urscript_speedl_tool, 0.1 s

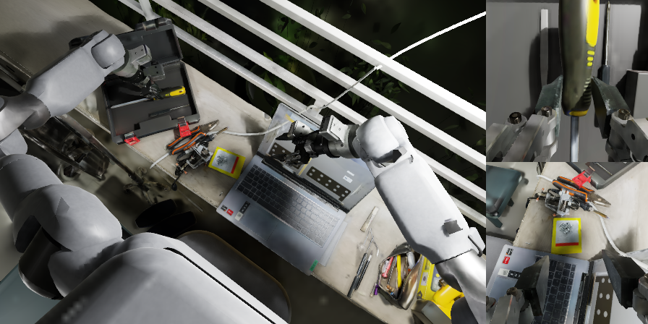R 91 871 289, -64 75 19, 28 0 96, 52. L -285 1053 543, 27 96 8, 29 0 -96, 26. Camera 1122, 0 96 27, 100 0 0

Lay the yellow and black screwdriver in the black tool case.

speedl(in_tool([0.000, 0.000, 0.000, 0.00, 0.00, 0.00]), a=5) # right
rq_move(101) # right
speedl(in_tool([-0.025, -0.013, 0.095, 0.00, 0.00, 0.00]), a=5) # left
rq_move(232) # left
